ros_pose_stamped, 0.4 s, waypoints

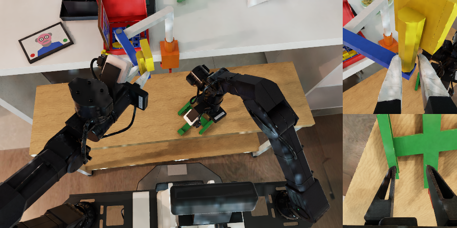R 334 -102 -126, -3 2 -100, 83 56 -2, 39. L 316 105 224, 83 -51 -24, -52 -85 -1, 20. Camera 6 55 705, 38 -3 -93, -6 -100 0
right_pose: {position: {x: 0.3345, y: -0.1024, z: -0.1265}, orientation: {x: -0.471, y: -0.882, z: 0.000, w: 0.018}}
right_gripper: {position: 0.0386}
left_pose: {position: {x: 0.3161, y: 0.1050, z: 0.2245}, orientation: {x: 0.756, y: -0.217, z: 0.595, w: 0.166}}
left_gripper: {position: 0.0198}

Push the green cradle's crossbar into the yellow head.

right_pose: {position: {x: 0.3290, y: -0.1181, z: -0.1253}, orientation: {x: -0.437, y: -0.899, z: -0.003, w: 0.016}}
right_gripper: {position: 0.0377}
left_pose: {position: {x: 0.3161, y: 0.1050, z: 0.2245}, orientation: {x: 0.756, y: -0.216, z: 0.595, w: 0.166}}
left_gripper: {position: 0.0000}
